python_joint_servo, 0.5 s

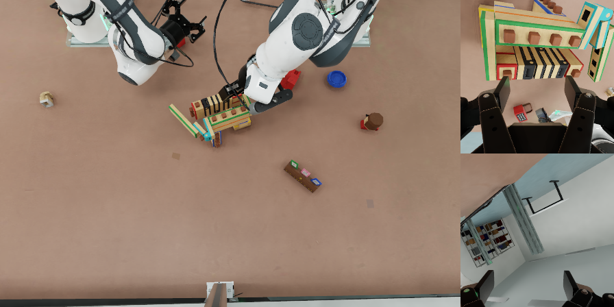R joints 22 17 21 -142 74 93 48, 76 -76 210, -82 57 -6, -53 -73 43, 84. L joints -28 13 -13 -109 -25 128 -57, 437 43 258, -14 -38 -91, 52 -81 26, 66. Camera 885 16 1050, -32 2 -95, 1 100 2
right.servo_j([0.387, 0.290, 0.363, -2.479, 1.299, 1.632, 0.831])
right.gripper.move(0.084)
left.servo_j([-0.495, 0.229, -0.221, -1.899, -0.438, 2.232, -0.988])
left.gripper.move(0.066)

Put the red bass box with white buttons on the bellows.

right.servo_j([0.470, 0.339, 0.394, -2.360, 0.999, 1.673, 0.673])
right.gripper.move(0.083)
left.servo_j([-0.506, 0.144, -0.203, -2.031, -0.534, 2.388, -1.374])
left.gripper.move(0.065)
